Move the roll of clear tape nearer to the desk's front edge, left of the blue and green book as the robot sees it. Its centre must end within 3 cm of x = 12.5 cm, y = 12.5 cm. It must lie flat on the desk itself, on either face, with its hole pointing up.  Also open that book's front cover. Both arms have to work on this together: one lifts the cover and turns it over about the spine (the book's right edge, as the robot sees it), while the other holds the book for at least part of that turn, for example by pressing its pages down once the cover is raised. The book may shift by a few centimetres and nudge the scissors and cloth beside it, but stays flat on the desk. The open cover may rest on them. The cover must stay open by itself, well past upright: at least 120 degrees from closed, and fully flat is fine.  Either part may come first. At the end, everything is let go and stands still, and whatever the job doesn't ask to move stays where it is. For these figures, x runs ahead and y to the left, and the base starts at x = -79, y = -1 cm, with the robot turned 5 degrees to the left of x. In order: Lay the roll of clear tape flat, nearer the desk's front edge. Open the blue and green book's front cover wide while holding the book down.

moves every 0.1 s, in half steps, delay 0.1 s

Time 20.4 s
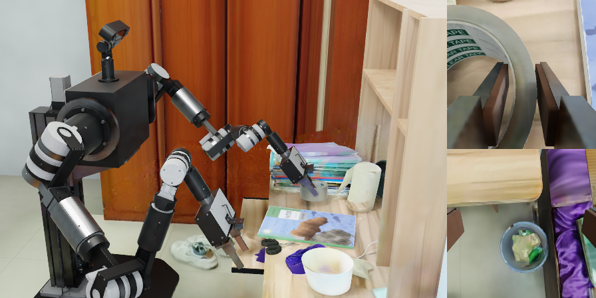C520 R513679544551585491483500401075e443691536 L582696679562577485478500403016e504670762 E500536

L488500500500504500490
L477500498
L473504499500506500490
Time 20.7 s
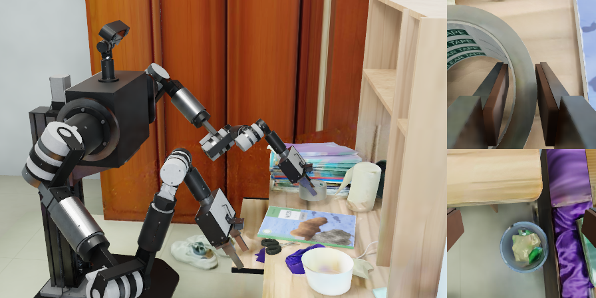C520 R513679544551585491483500401075e443691536 L580696679562577484476500403016e504670763 E500536

L473502497500506500490
L473502499502506500490
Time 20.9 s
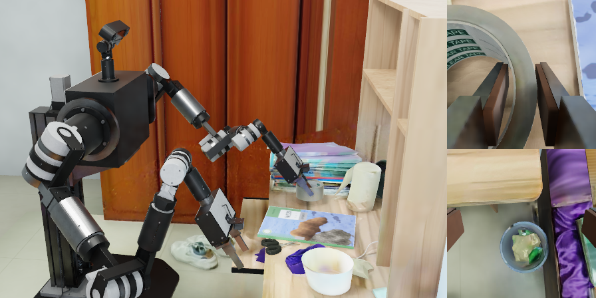C520 R513679544551585491483500401075e443691536 L577696678562577483474499403016e504672763 E500536

L473502499500506500490
L475502498500506500490
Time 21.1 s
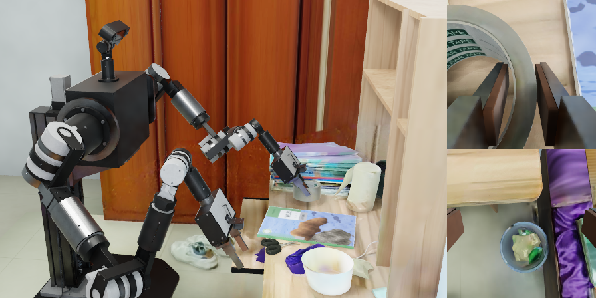C520 R513679544551585491483500401075e443691536 L575696678562577482473500404016e504673764 E500536

L473502499500506500490
L473502497500506500490e486522498
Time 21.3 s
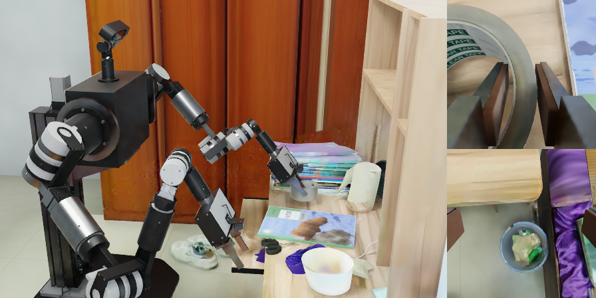C520 R513679544551585491483500401075e443691536 L571696678561577480470499405016e503675765 E500536

L473502497500506500490e485522496
L473502497500506500490
